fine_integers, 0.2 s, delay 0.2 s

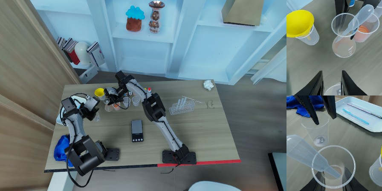R 315 226 77, -49 73 -48, 84 55 -2, 26. L 256 293 108, 60 -30 -74, -54 -84 -9, 25. Camera -105 -13 987, 47 1 -88, 4 -100 1
31486,22642,7703,-10216,-18638,-5824,2560,25638,29298,10805,26949,-8368,10787,2536

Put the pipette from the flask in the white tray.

31484,22643,7703,-10214,-18636,-5824,1996,26698,26379,13311,24616,-9853,14759,2594
